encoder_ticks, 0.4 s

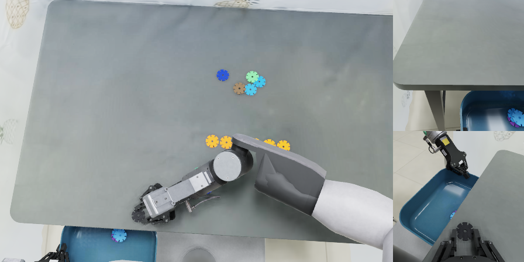R joints 31 28 -78 -93 12 5 49, 163 133 13, -39 75 -54, 88 48 3, 26. L joints 73 6 -19 -102 -18 -16 -23, 71 340 -61, 74 -6 -67, -1 -100 7, 3. Camera 147 6 854, 25 2 -97, 4 -100 -1
2396,2366,1159,993,2179,2100,2602,26,2882,2113,1828,889,1845,1867,1783,3

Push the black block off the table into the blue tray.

2436,2241,1114,1080,2158,2085,2668,26,2882,2113,1828,889,1845,1867,1783,0
